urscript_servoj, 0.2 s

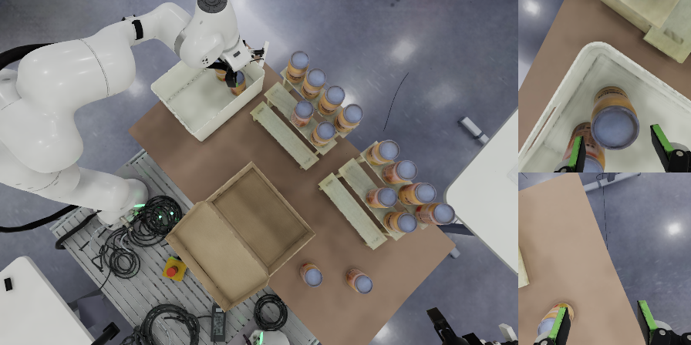R joints -1 -29 -15 -140 -9 130 9, 459 -556 251, 28 -9 -96, -30 -96 0, 76. L joints 35 7 -35 -115 0 126 52, 597 399 120, 5 -7 -100, -75 -66 0, 76. Camera 323 12 1033, 10 9 -99, 72 -70 1
servoj([-0.0254, -0.5092, -0.2592, -2.4390, -0.1613, 2.2650, 0.1509]) # right
rq_move(34) # right
servoj([0.6027, 0.1249, -0.6104, -2.0038, 0.0058, 2.2057, 0.9006]) # left
rq_move(34) # left

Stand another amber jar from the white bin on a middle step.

servoj([0.5875, 0.1704, -0.6022, -2.0397, 0.0537, 2.2850, 0.8688]) # left
rq_move(36) # left
